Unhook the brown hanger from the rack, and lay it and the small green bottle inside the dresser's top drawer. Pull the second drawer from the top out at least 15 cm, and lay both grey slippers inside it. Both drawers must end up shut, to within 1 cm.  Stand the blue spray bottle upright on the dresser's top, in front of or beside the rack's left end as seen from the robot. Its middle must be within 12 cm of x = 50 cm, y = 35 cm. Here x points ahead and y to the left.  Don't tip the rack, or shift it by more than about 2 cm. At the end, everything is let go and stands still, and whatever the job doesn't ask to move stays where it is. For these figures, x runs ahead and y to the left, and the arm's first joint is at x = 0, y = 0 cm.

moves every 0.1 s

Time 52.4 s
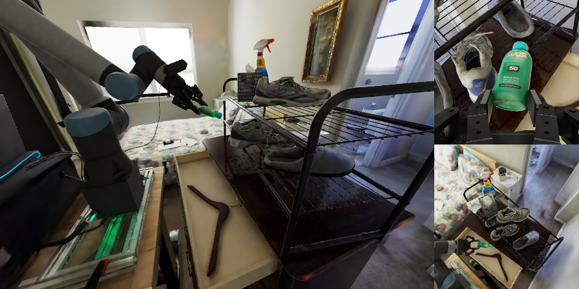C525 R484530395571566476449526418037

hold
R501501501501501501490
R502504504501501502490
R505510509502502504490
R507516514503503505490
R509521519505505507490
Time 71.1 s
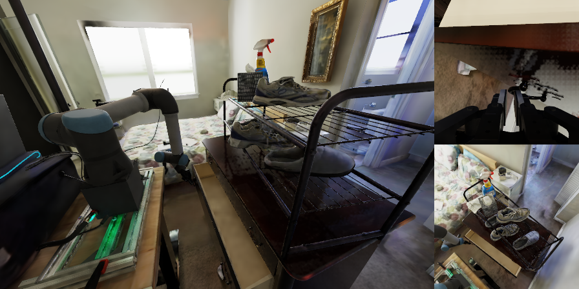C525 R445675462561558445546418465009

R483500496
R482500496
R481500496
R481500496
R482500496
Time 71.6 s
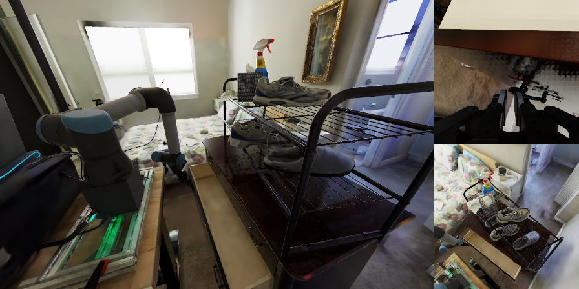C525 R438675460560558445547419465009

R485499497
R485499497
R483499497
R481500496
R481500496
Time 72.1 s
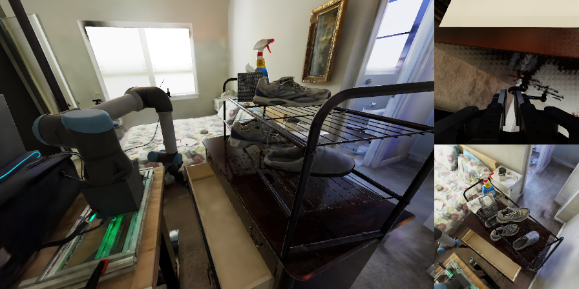C525 R432675458560558445547419465009

R482500496
R485499497
R487499498
R488499499
R491499500501500500511
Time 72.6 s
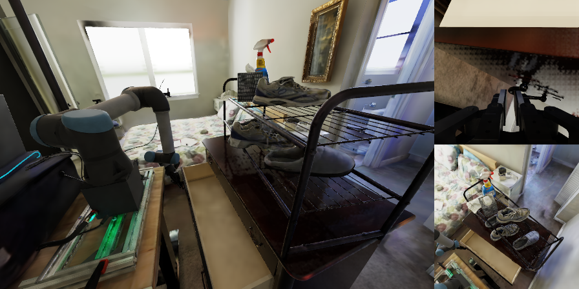C525 R426675456560558445547419465010

R495499501501500500511
R498499502501500500511
R498499502
R488482505502500501522
R478465508504501502522
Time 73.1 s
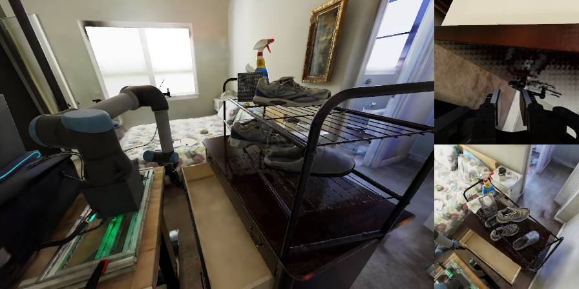C525 R425674456559559445547419464021

R484448504510504503521
R498444499515507504508
R508441495519509505500
R509441496519508506500
R508441496518508506500
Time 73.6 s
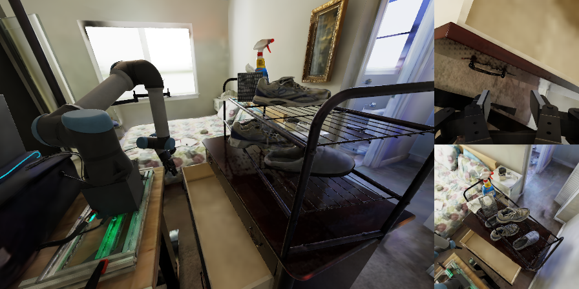C525 R423647455548576456548435441042

R509441496518508506500
R509441495518509505500
R509441495519509505500
R506462497512505503500
R503483499505502501500
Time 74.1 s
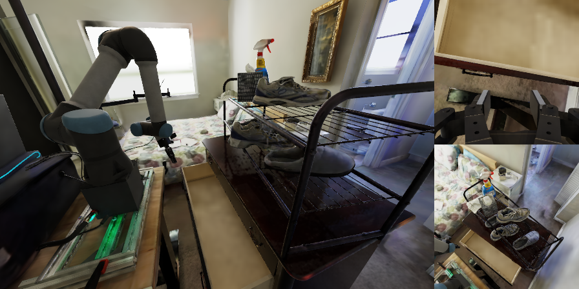C525 R425624453538588472544456422042

hold
hold
hold
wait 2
R507496504502501500500
R525486513507503499500
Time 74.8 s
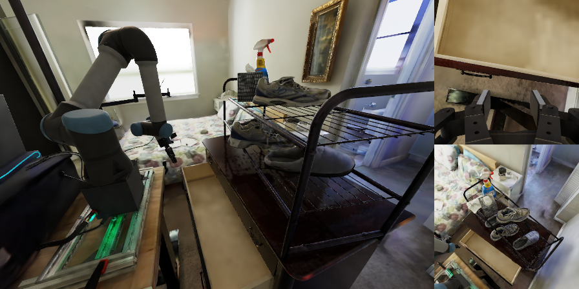C525 R427623454538588472544457421042

R551470524514506498500
R578452529521509495500
R601434524525510491500
R617419511526511486500
R625406493525510482500
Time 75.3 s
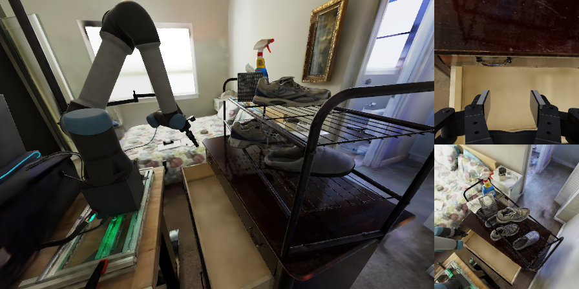C525 R468596463548588497527483405042

R580437490515507487500
R574435478513506486500
R575427467512507483500
R590407451513508477500
R565425455508507481500
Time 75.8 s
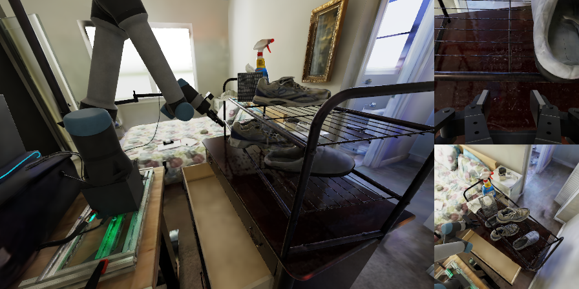C525 R503564452568572508515498401042

R538453468504504488500
R516479485502502495500
R504495496
hold
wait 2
R504504499
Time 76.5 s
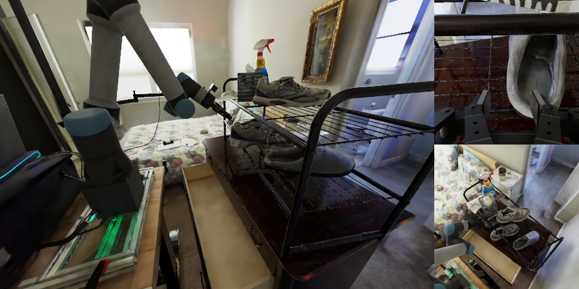C525 R513552444576565508511500401042

R509507499
R513510499
R514510500
R514511500
R515511500
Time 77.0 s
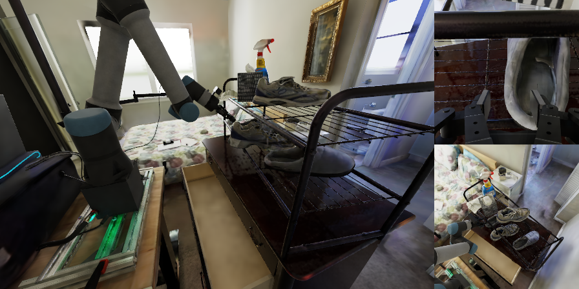C525 R519556444576564508511500401042

R511508499
R510509500
R509510501
R511513502
R511513501
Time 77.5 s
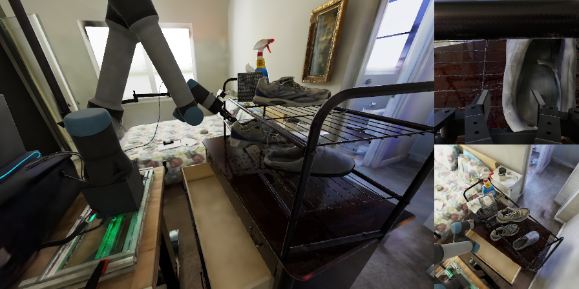C525 R523560444576564508511500401042

R511513501
R511513501
R510513501
R511513501
R507509501500500500460
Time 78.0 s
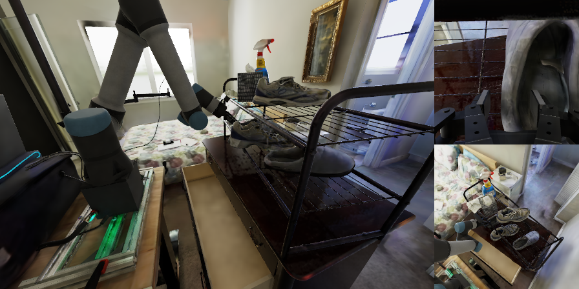C525 R527565444576564508511500401042

R504504501500500500460
R500502500500500500460
R500502500500500500474
R500502500500500500483
R500502500500500501483
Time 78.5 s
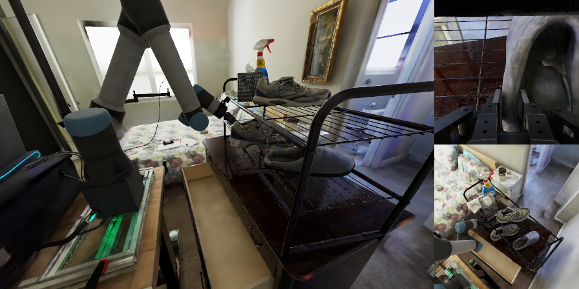C525 R528565444576564508511500401017

R487493500500499501483
R475485499
R463477498500494506490
R461476498500489511490
R458473498501484515490
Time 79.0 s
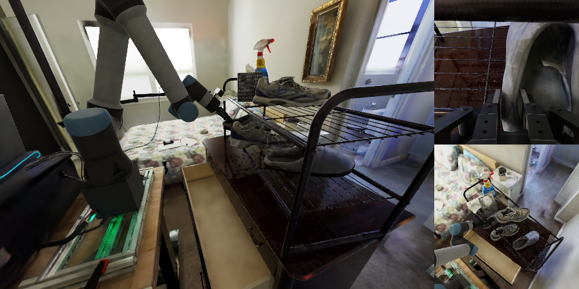C525 R517559444571570513518501402018

R458474497501484515490
R458473496501484515490
R458473496501484515490
R458473496501484515490
R458474496501484515490
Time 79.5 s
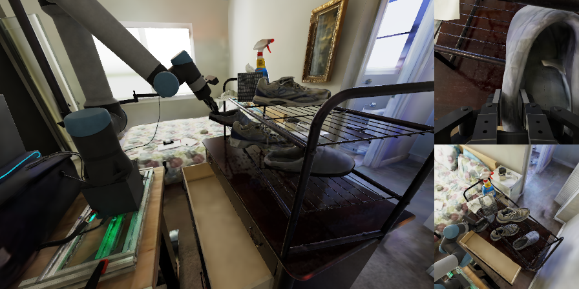C525 R498547442545584530541510409018

R458474496501484515490
R459473496501484515490
R460472496501485514490
R460471496501485514490
R460472496502484514490
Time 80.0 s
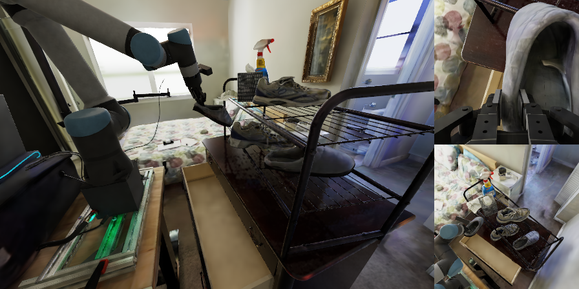C525 R476535440511591539560525424018

R460471496502484515490
R475482497501490509490
R491491499500496503490
hold
hold
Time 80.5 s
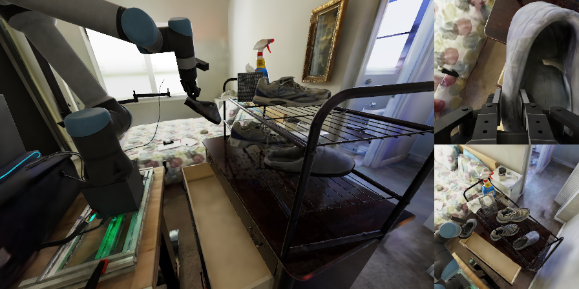C525 R468529439497592540565532431018

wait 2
R500501500
R501509499501497501490
R502521498502494503490
R502534497503491505490
R501543497504490507490
R498551495506488508490
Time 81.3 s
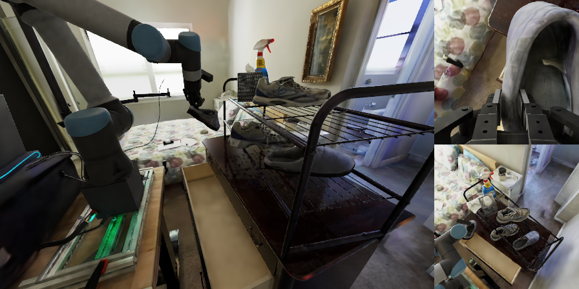C525 R469541438487589543570539440018

R495556494509487508490
R490560494511486508490
R486560495513486508490
R481559495515487508490
R476555496517489507490
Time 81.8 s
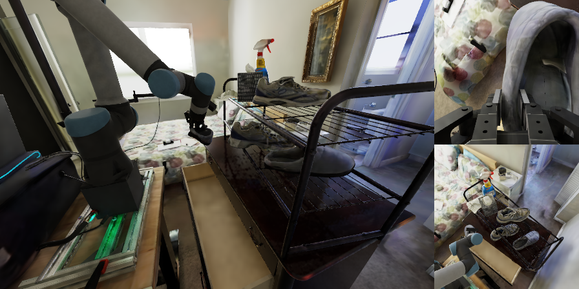C525 R464568435466577554575557466018

R472551497519490505490
R470545499520492504490
R469539501520494503490
R469532503519496502490
R470525504519497501490
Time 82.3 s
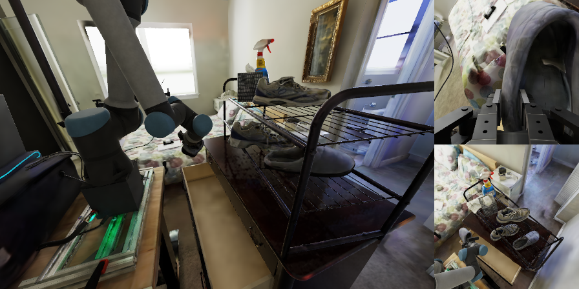C525 R451586435456556570575566494018

R473519505517498500490
R476514506515500500490
R480510506512501500490
R485506504509501500490
R490503503506501500490
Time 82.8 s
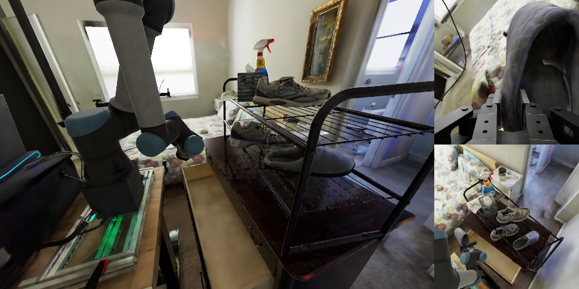C525 R442592437456541580575565508018

R495501501
R497500501
hold
R498500501
hold
R498500500
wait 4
R503504500500499499490
R512515497500497494490
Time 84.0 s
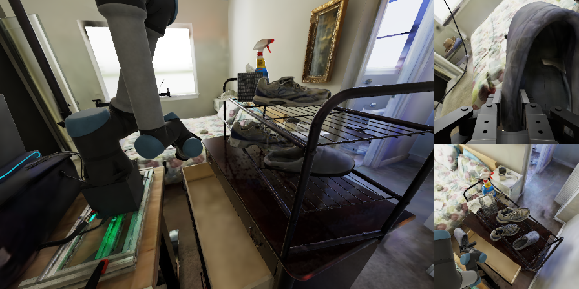C525 R442592438457540581575565508018

R523532493501494488490
R534550489502491483490
R539567488503488479490
R541581488503486476490
R537591489502485474490
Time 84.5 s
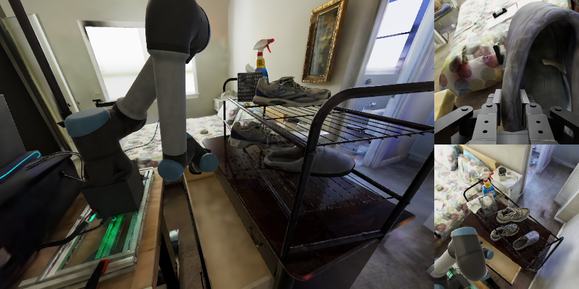C525 R458620433457550575589539524018

R531597491502484474490
R523597493502484475490
R514592495502485477490
R507579496502487481490
R502562497501490485490
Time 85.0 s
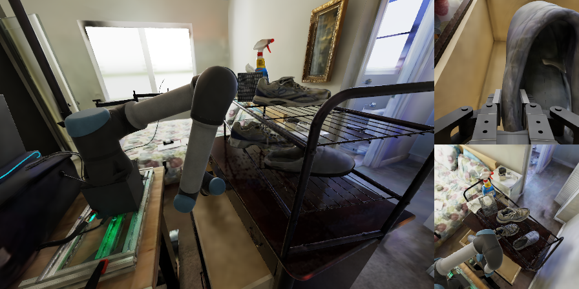C525 R466661430461562568589505546018

R501539499501493491490
R500517500500497496490
R501505500
hold
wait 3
R501506500
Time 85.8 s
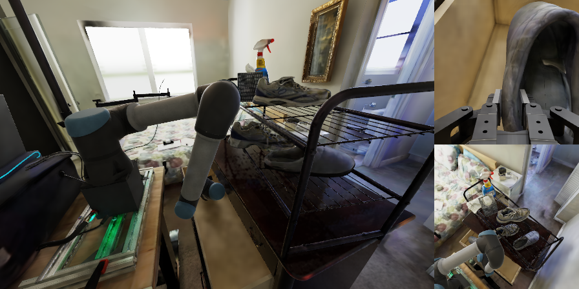C525 R465668430462564567587500549018

R501511500
R500515500
R500515500
R500510500500500500518
R501504500500500500518
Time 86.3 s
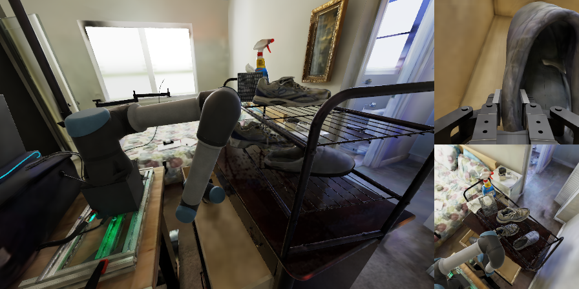C525 R466673430462564567587500549018

R501500500500500499518
R501500500500500499510
R501479499499502500507
R500458498499503501507
R502451494496510502507
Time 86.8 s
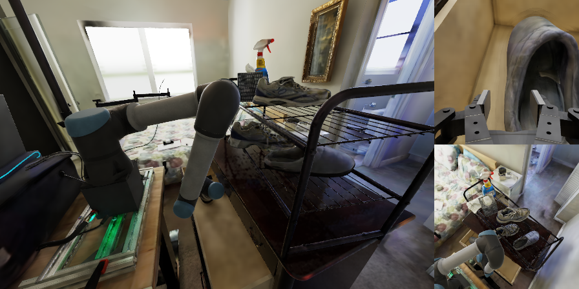C525 R465664429464565567588502547042

R504460491494515502500
R504467489492520503500
R505467488493520503500
R505468488493520503500
R505468488492520503500
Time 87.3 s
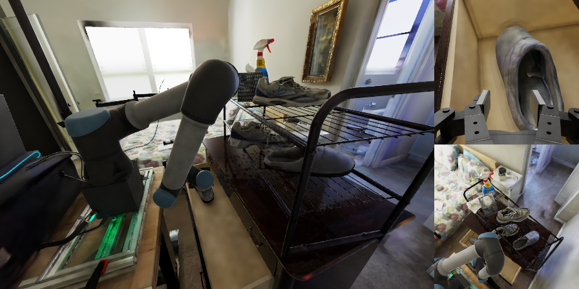C525 R466651425478570568597509522043

R505468488492520503500
R505467487492520503500
R505467487492520503500
R504467487492520503500
R504468487492521504500
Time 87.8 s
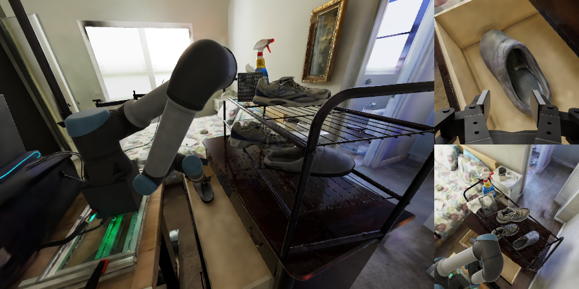C525 R468636420495578562598516489043

R504468486492520503500
R504468486492520503500
R504468487492520503500
R504468487492521504500
R503467487492521503500
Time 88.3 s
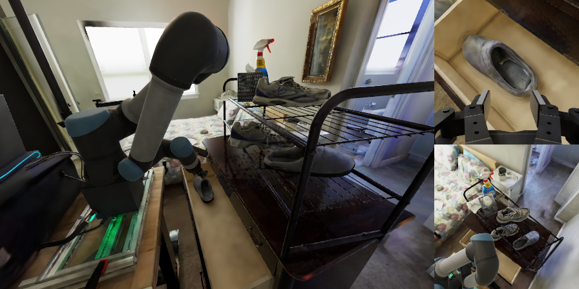C525 R469621414509586550586518453043

R503467487492520503500
R503467487492520503500
R503479492495512502500
R501491497498505500500
hold
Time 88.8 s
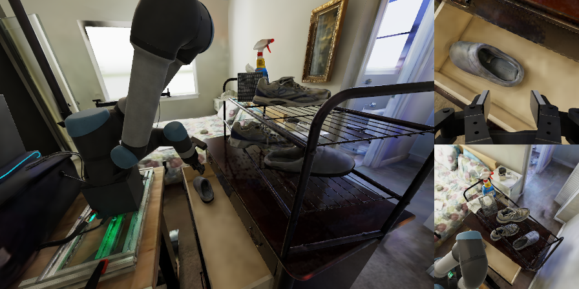C525 R470612410516590540574516435043

hold
hold
hold
R506497497500502499500
R523492490499508495500
R546483478499516489500
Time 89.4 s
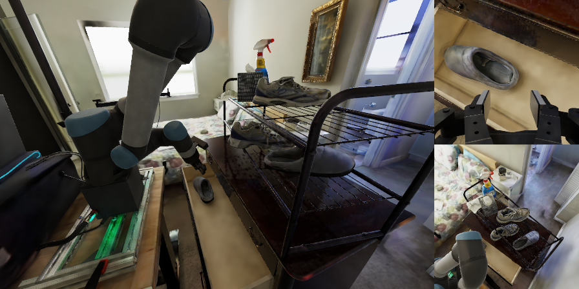C525 R475610408522590539571513431043

R567472466499523482500
R580460455500528477500
R584448448502531474500
R581436443504532471500
R572428441506530470500
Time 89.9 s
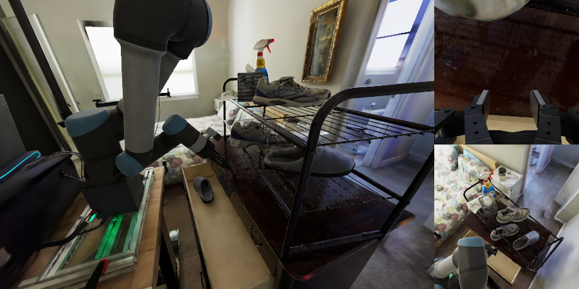C525 R509589387567571521534495406043

R559424443507527469500
R545426448508523471500
R532434456507518474500
R521448467506513479500
R512467479504508486500
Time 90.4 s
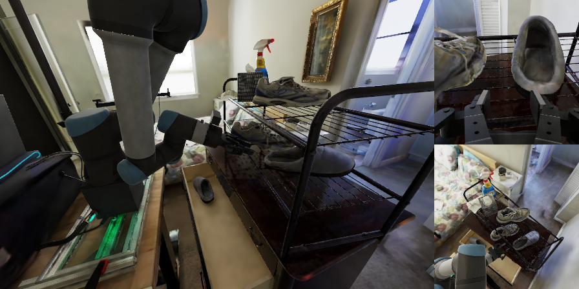C525 R526560367593537502502499400043

R505485491502503494500
R501496496
R501499498
R501499498
hold
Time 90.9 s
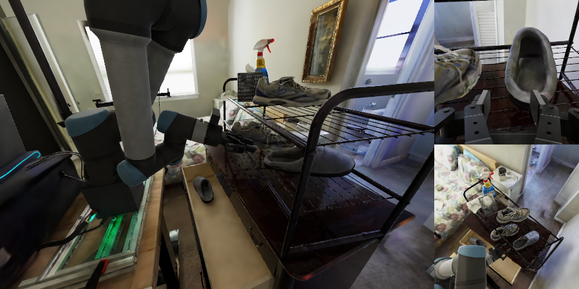C525 R527558366594535501501500400043

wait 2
R506500500
R512502500500501500500
R516503500500502500500
R516503500
R516503501
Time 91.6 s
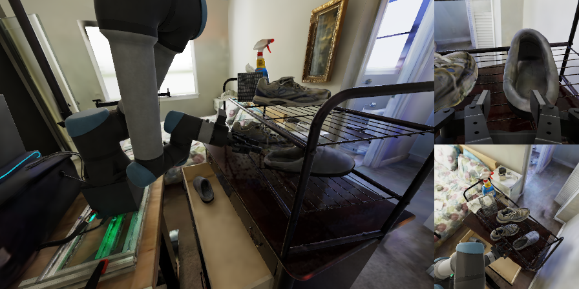C525 R533559366594535499499500400043

R516504501500501500500
R516504501
R514505501500502500500
R514506501
R514507501
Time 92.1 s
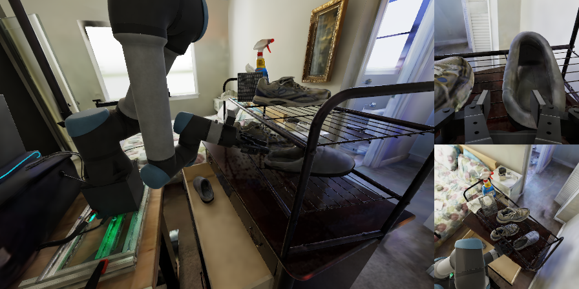C525 R539560366594534497497500400043

R515508501
R510507501
R509508501
R510509500
R513510500
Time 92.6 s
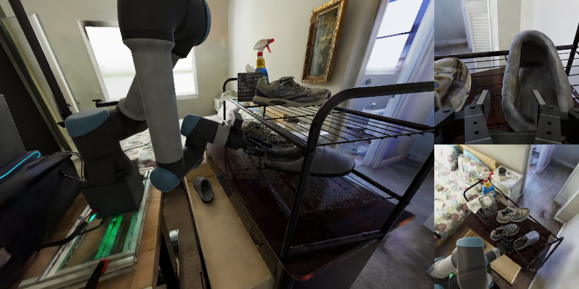C525 R544562365594534497497500400043

R512510501
R508508501
R508507501
R508507501
R509508501
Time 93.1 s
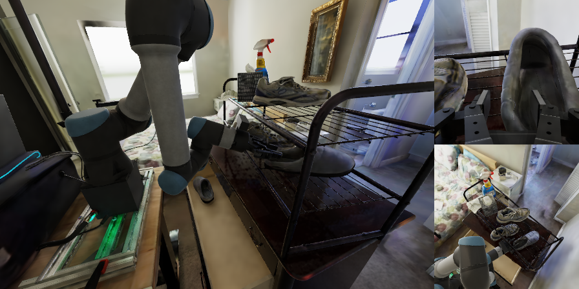C525 R549564365594534497497500400043

R505507501
R502504501500500501460
R500503501500500501460
R500503501500500500460
R500502501500500500474
